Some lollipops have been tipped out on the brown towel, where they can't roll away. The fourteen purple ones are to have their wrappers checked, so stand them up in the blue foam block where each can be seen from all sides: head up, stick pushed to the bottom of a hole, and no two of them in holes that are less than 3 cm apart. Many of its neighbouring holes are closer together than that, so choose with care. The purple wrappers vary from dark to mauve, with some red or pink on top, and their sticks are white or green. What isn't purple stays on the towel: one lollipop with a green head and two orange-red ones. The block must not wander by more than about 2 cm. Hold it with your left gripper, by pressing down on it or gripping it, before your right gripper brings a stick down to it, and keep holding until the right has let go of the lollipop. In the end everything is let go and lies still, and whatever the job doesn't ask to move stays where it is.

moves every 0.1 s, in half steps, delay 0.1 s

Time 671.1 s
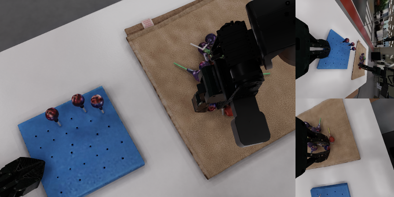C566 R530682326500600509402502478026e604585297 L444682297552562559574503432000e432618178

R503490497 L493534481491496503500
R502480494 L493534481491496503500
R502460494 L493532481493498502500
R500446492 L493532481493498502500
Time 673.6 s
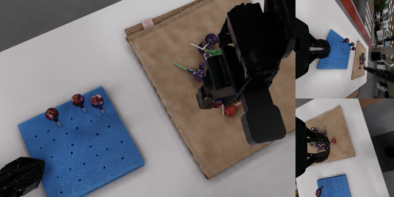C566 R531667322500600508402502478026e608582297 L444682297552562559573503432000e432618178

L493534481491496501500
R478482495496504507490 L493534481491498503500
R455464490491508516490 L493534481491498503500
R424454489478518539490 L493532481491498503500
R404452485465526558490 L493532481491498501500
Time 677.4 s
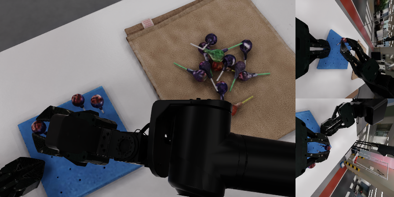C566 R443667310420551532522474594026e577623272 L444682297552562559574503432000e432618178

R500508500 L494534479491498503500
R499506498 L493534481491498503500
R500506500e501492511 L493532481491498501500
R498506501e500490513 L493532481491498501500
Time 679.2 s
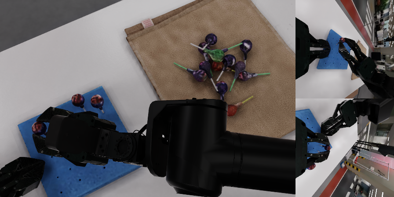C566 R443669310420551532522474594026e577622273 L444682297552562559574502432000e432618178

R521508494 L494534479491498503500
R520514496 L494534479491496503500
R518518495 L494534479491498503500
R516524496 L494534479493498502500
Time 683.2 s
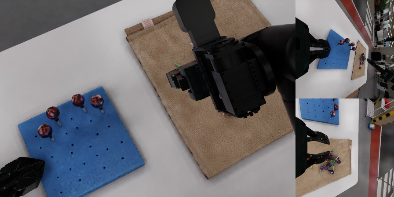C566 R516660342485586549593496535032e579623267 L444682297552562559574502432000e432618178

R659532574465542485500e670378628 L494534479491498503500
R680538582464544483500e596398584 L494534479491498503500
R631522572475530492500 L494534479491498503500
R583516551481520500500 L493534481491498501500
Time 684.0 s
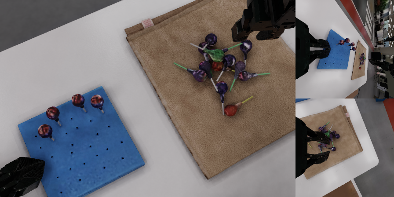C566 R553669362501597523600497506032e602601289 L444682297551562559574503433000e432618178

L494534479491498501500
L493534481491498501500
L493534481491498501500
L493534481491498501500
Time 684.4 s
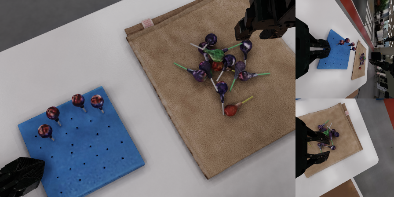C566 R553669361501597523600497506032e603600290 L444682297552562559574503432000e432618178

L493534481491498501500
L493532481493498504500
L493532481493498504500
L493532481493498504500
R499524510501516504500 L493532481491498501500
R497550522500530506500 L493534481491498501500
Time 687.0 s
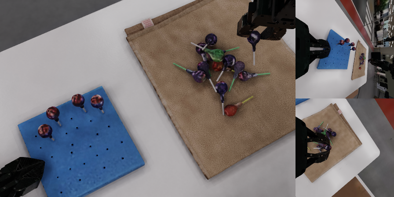C566 R554668362501597523599502488027e607601288 L444682297552562559574503432000e432618178

R500496500 L493532481491498501500
L493532481491498501500
L493534481491496503500
L493534481491496503500
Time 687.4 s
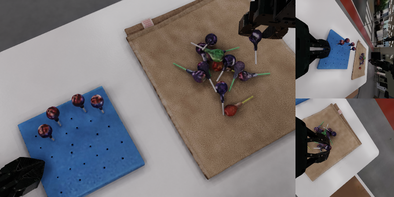C566 R554667362501597523599502488027e608600288 L444682297552562559574502432000e432618178

L493532481491498501500
L493532481493498502500
L493532481493498502500
L494534479493498502500
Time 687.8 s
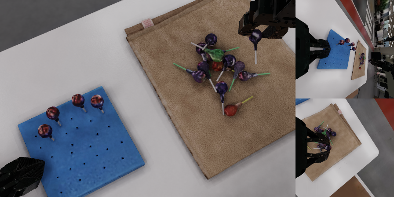C566 R554667362501597523599502488027e608600288 L444682297552562559574503432000e432618178

L494534479491498501500
L494534479491496503500
L494534479491496503500
L494534479491498501500
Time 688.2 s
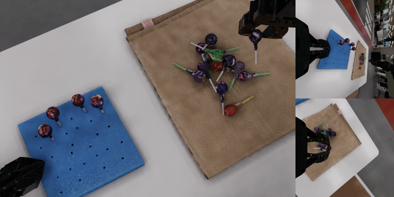C566 R554667362501597523599502488027e608600289 L444682297552562559574503433000e432618178

L493534481491498501500
L493534481491498501500
L493532481491498501500
L493532481491498501500
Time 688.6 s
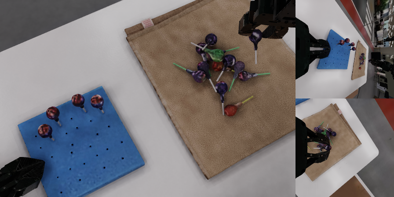C566 R554667362501597523599502488027e608600288 L444682297552562559574502432000e432618178

R477492487502500499490 L493532481491498501500
R452482473507500498490 L493532481493498504500
R409480449515496500490 L493532481493498504500
R390482437523496501490e493528483 L494534479493498502500
R376488426526492504490e488528484 L494534479491498501500
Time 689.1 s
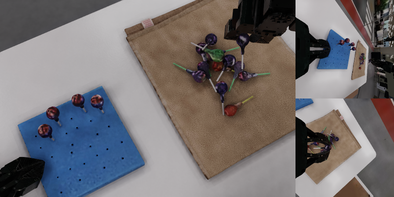C566 R539663355503594533599502487027e606605286 L444682297552562559573503432000e432618178

R383492424529486502490 L494534479491496503500
R379494423529482507490 L493534481491496503500
R377496423529480509490 L493534481491498501500
R379498423531476509490 L494534479491498501500
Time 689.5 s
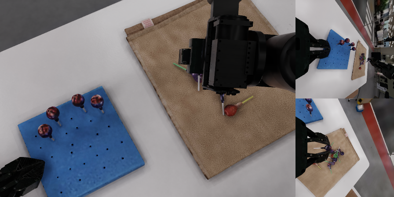C566 R516660342496584555600506498027e600612281 L444682297552562559574503432000e432618178

R380498421532472512490 L493534481491498501500
R380500419531466514490 L493532481491498501500
R380502421531464516490 L493532481493498502500
R382504422533460516490 L493534481493496504500
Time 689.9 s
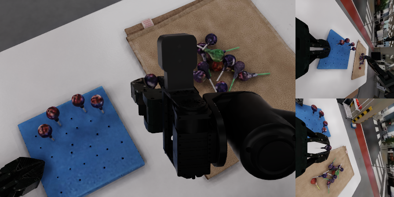C566 R491658328475565571597513523027e594619275 L444682297552562559573502432000e432618178

R382506420535458517490 L494534479491496503500
R387510424534454519490e486526464 L494534479491498501500
R387514424532450518490e485524466 L493532481491498501500
R392520429534448519490 L493532481491498501500
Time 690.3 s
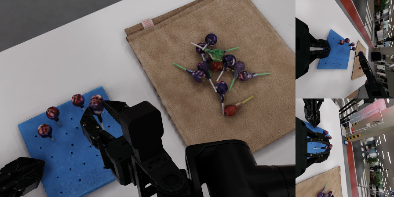C566 R466658313441539571580515558027e590624269 L444682297552562559574503432000e432618178

R388522430535444521490 L493532481491498501500
R412528446530452518490 L493532481491498501500
R432528462527460515490 L493534481491498501500
R460528481519474508490 L494534479493498504500
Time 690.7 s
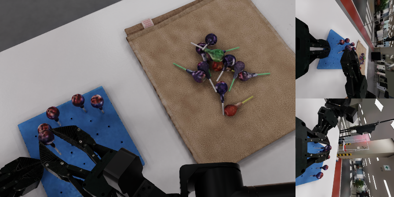C566 R446661301414512550551508586027e584626267 L444682297552562559573502432000e432618178

R477528493510486503490 L494534479493496504500
R489512496503494503490 L494534479491496503500
R497504497 L494534479491498501500
R497500495 L493532481491498501500
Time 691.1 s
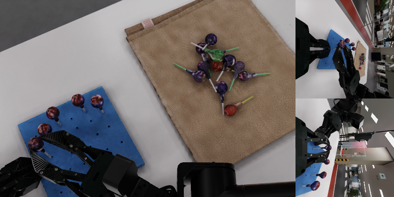C566 R444664301412509546546505589027e580627266 L444682297552562559574503433000e432618178

R497498495 L493532481491498501500
R497498495 L493532481491498501500
R497498495 L493534481491498501500
R497498495 L494534479491498501500
R497498495 L493534481491498501500
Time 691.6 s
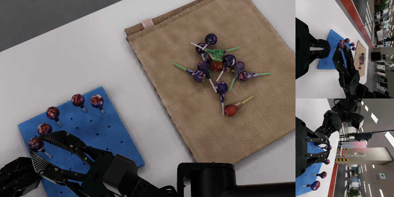C566 R444664301412509546546505589027e580627265 L444682297552562559574503432000e432618178

R497498495 L493534481491498503500
R497498497 L493532481491498503500
L493532481493496504500
L495532482493498504500
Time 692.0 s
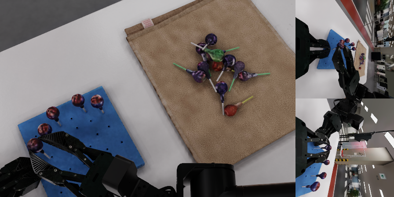C566 R443664300411509545546505589027e580627265 L444682297552562559574503432000e432618178

L495532482491498501500
L493532481491498501500
L493532481493498502500
R503506503 L493534481493498502500
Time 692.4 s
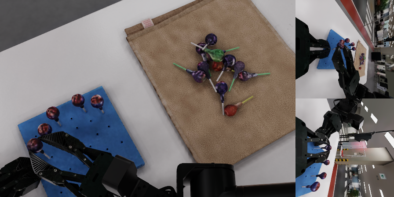C566 R443664300411509545546505589027e580627265 L444682297552562559574503432000e432618178

R505512504 L494534479491498501500
R506516506 L494534479491496501500
R505512506 L494534479491496501500
R503508503 L494534479491498503500
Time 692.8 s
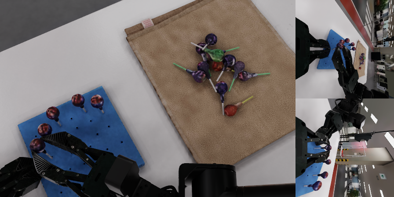C566 R444666301411509545546505589027e580627265 L444682297552562559574503432000e432618178

R499506502 L494534479491498503500
R499504502 L493532481491498503500
R499504502 L495532482491498501500
R499506504 L495532482491498501500
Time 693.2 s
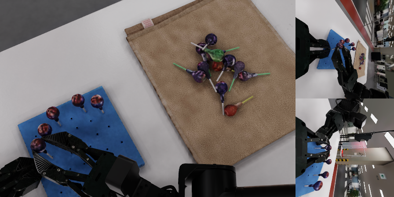C566 R444667301411509545546505589027e579627264 L444682297552562559574503432000e432618178

R499506504 L493532481491498501500
R499508504 L493532481491498501500
R497508503 L494534479493498504500
R499508502 L494534479493498504500
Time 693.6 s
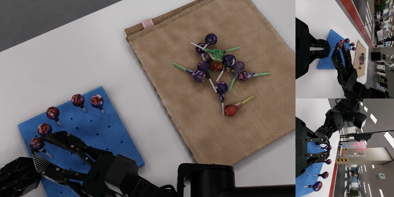C566 R443667302411508545546505589027e578627264 L444682297552562559574502432000e432618178

R502508501 L494534479491498501500
R502508501 L494534479491498501500
R502508501 L493534481491498501500
R502508501 L493534481491498501500
R502508501 L494534479491496503500
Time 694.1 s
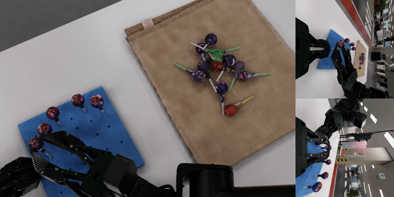C566 R443667302411508545546505589027e578627264 L444682297552562559573502432000e432618178

R502508501 L494532479491496503500
R502508501 L495532482493498502500
R502508501 L493534481493498502500
R504508501 L494534479491498501500
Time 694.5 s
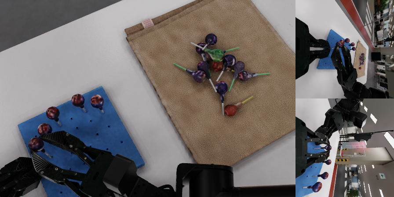C566 R443667302411508545546505589027e578627264 L444682297552562559574503432000e432618178

R504508501 L494534479491498501500
R502508501 L494536479491498501500
R502500501 L494536479491498501500
R500494500 L494534479491496503500
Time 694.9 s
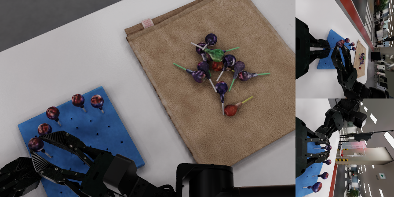C566 R443667301411508545546505589027e578627264 L444682297552562559573503432000e432618178

R506496500 L494534479491496503500
R508498500 L494534479491498501500
R508502500 L494534479491498501500
R504500499 L493534481491498501500
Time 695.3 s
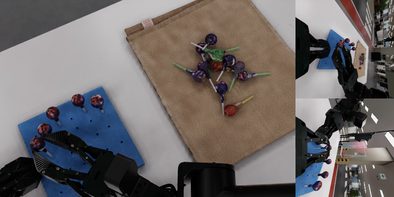C566 R444667302411509545546505589027e579627265 L444682297552562559574503432000e432618178

R501502498 L493534481491498501500
R500504500 L495532482491498501500
R500504500 L495532482491498503500
R500506500 L495532482491498503500
